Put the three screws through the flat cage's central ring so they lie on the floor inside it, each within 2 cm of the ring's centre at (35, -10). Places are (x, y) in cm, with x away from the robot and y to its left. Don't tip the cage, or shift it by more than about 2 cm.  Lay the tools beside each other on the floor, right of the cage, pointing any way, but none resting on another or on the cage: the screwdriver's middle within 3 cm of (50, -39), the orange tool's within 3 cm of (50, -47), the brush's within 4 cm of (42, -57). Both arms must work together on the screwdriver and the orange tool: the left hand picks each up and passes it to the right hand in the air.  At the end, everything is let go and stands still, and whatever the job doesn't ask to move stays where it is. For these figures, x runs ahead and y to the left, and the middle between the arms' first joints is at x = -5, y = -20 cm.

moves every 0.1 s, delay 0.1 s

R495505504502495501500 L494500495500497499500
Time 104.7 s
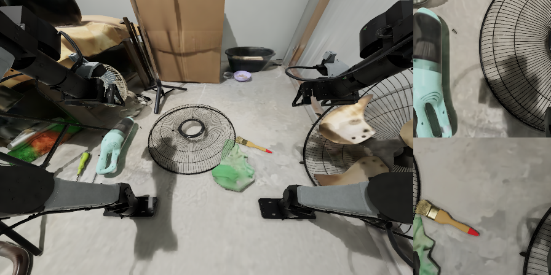C551 R587561336501588547600501498099 L407560338501587548600499500098

R489510507504490501500 L488500490500494498500
R483522510505483501500 L478500480500489496500
R478525511507478501500 L473500472500486495500
R480518510509480500500 L479499473500489495500
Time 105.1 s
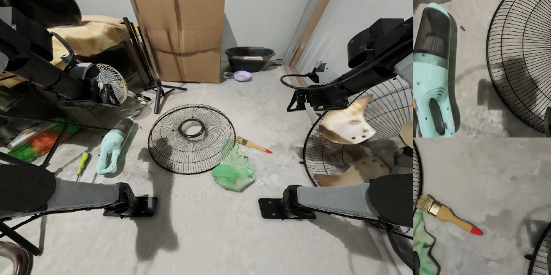C551 R584570337494589544600503507099 L400560334496587549599498511098

R479518512510479500485 L481499472501489495500
R479520513510478500485 L481500471501489495500
R479522512509478500492 L479501471501489495500
R479524512509477501487 L479501471502488495500
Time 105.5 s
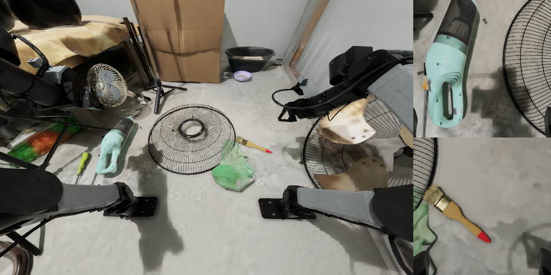C551 R578581338484588544597505525084 L390560326490587549596495528098

R479525512509476501487 L479501472502488496500
R479523511509477501493 L481502474502489496500
R478524512509477501487 L480501475503489497500
R477527513509476501487 L479502476504489497500
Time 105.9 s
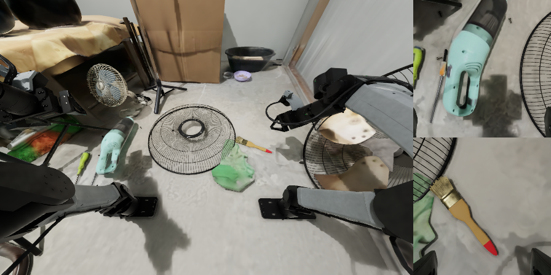C551 R573591340475587543590505544067 L380559317483586548590493544098

R479527512508477501493 L481502478504489498500
R478530512507477501494 L480502480505489499500
R478530512507476502494 L478502481506489500500
R478528511507478502500 L477501483506489502500
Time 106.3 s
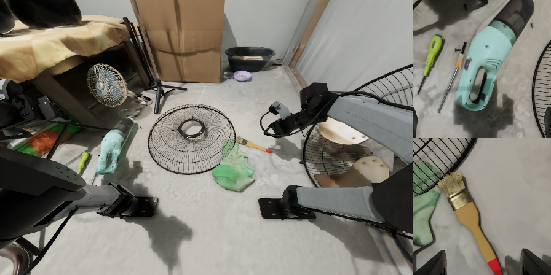C551 R567603341466586538579505561054 L372561308477585547581490558098

R478531511506477502500 L478501485506490502500
R478530510507477502500 L481501488506491503500
R479529510506478503500 L482500489506491503500
R484518507506484503500 L489499495505495503500
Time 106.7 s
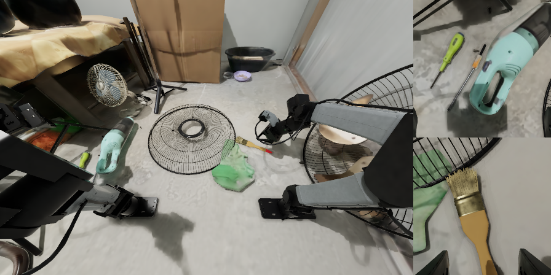C551 R562615343458585531566505575054 L365563302469584545572490568098

R487514506505486502500 L493497498504497502500
R488512504504488502500 L496497500504498501500
R488515502502488503500 L496498499504498501500
R489516500501489503500 L497499499504498501500
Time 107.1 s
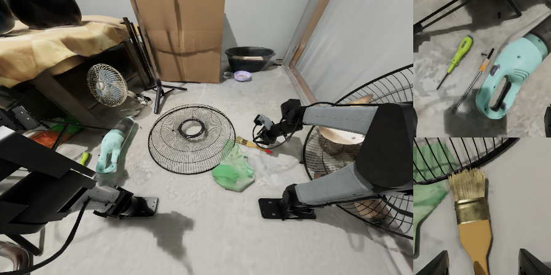C551 R560620345455584529558503581054 L362563301466583545570490571098

R489513499501490503500 L498500500503499500500
R490508499501492503500 L499499500503499500500
R491507499500493503500 L500497501503500501500
R492507498500494503500 L500497502503500501500
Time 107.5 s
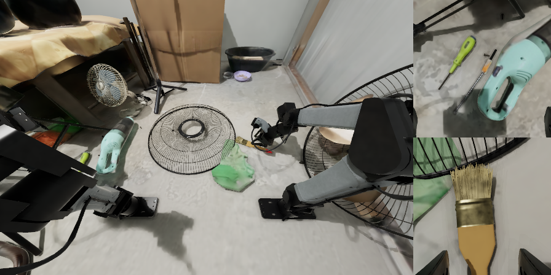C551 R559624345453584527553503585054 L362563300466583544569490572098

R492508498499494503500 L501498502503500501500
R492508497499494503500 L501498502503500500500
R492506497499495503500 L501498502503500500500
R492503497499496503500 L501498502
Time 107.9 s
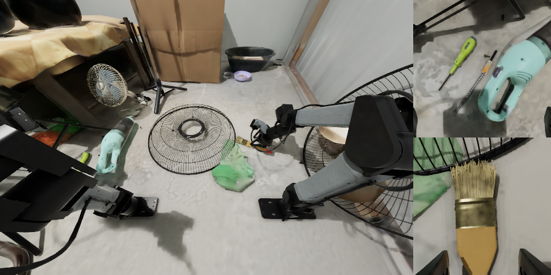C551 R559627345452584524550504586054 L362563300466582545569489572098

R493500497500496503500 L501498501
R493500497499497503500
R493500497499497503500
R494500497499497503500
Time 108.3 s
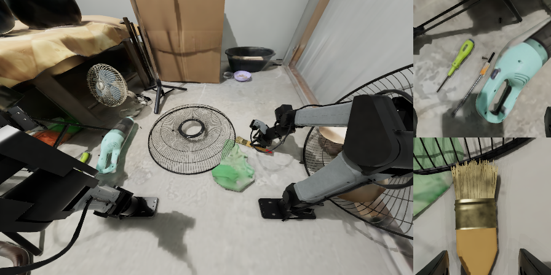C551 R558627345451584524550504587054 L362563301465581547569488571098

R495500497499498502500
R496499497
R498499498
R499499498
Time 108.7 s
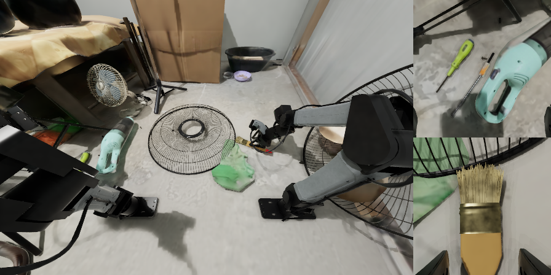C551 R557627345449583523548505588054 L362563301465581547569488571098

hold
hold
hold
hold
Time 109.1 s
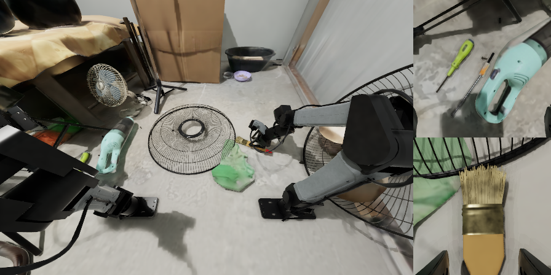C551 R557627344449583523548505588054 L362563301465581547569488571098

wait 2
R503502501 L496507502500503501500
R506504501501502499500 L492512504499506502500
R506508500501503499500 L486524506498510503500
R505513498501503500500 L481531507497513504500
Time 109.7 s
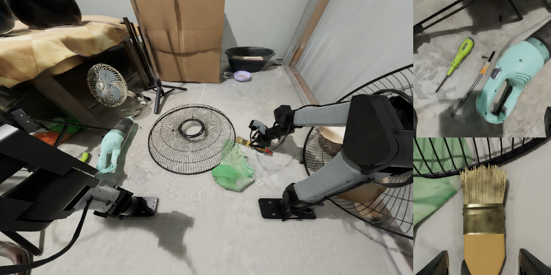C551 R557627344449583523548505588054 L361566301467582547571488570098

R505513498501503500500 L481529507497512504500
R504511501501503500500 L480530508497513504479
R503510503 L480530509497514505479
R502510502500502500500 L480534508497514505488
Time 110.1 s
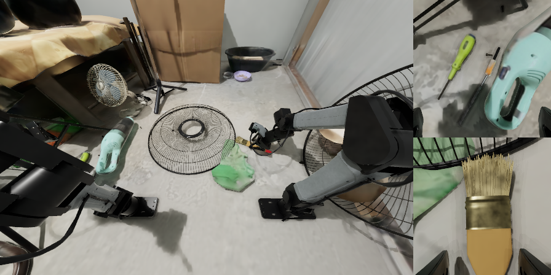C551 R557630343449583524548504587054 L356578302472584547577491563078

R501511501 L479538508497515504482
R500511501 L479538509497515504483
R500510501 L479536510497515505491
R499510500 L479537510497515505485
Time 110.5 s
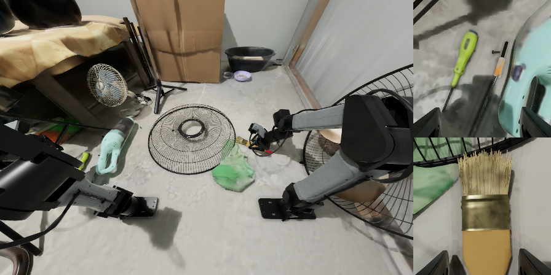C551 R557632343449583524549505587054 L351592304478586546584493553061

R499510499 L479537509497515505485
R498510499 L480537509497515505492
R498509499 L481539509497516505500
R499508500 L481539509497516505500
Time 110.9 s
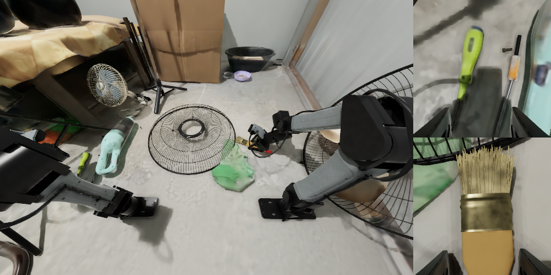C551 R557633343449583525549504587054 L345604305482587545590497543047

R500507499498502499500 L482536509497515504500
R500507498498502499500 L487526507498512504500
R500507497498502499460 L491521507498510503500
R501507497498502499460 L494519507499509502500
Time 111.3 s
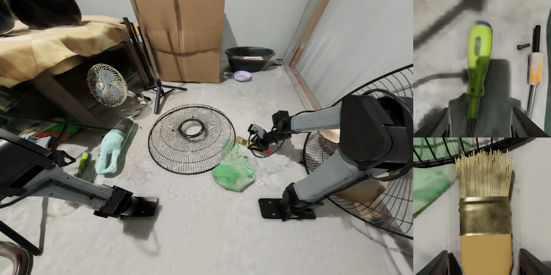C551 R556633344449582525549504587037 L340614307484588544594500533047

R501507497497502499464 L496520508498508501500
R501507497497502499464 L498521507498508500500
R501507497497502499464 L500517506498507500500
R501507496497502499490 L501513506498506499500
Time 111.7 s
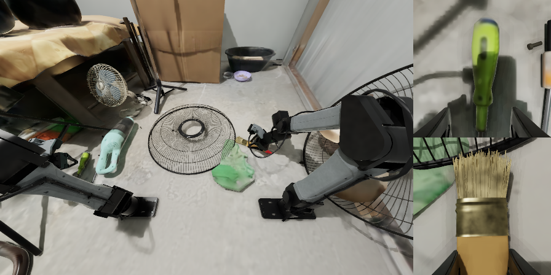C551 R556633344449582526549504587037 L338619308485588544596502529047

R502507497497502499490 L502513506498506499500
R501507497497501499490 L503513506498505498500
R502507496 L504513506498505498500
R502507496 L504514506498505498500
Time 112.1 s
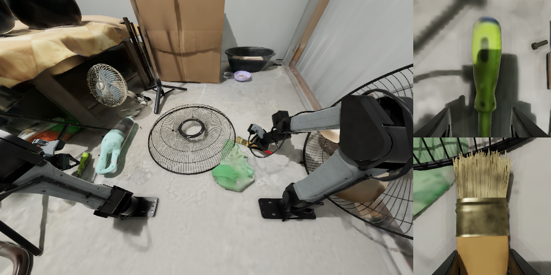C551 R556633344449582526550504587037 L338621308486589544596502527047

R501507496 L504511505498505498500
R501507496 L505510504498504498500
R502507496 L505507503499504498500
R502507496 L505506503499503499500
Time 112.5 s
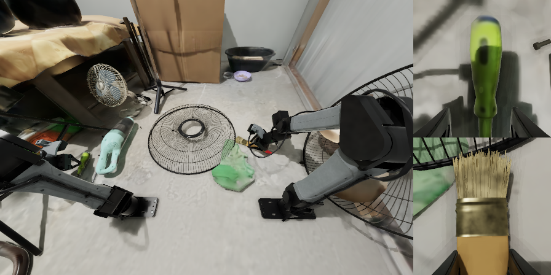C551 R556633344449582526550504587037 L337623309487589544597502525047

R502507496 L506506503499503498500
R502507496 L506506503499503498500
R501507496 L505505503499503498500
R501507496 L504503502
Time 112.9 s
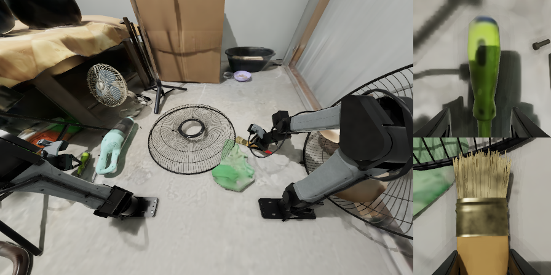C551 R556633344449582526550504587037 L338624310488589544597502524047

R502507496 L503502501
R502507496 L502500500
R501507496
R501507496
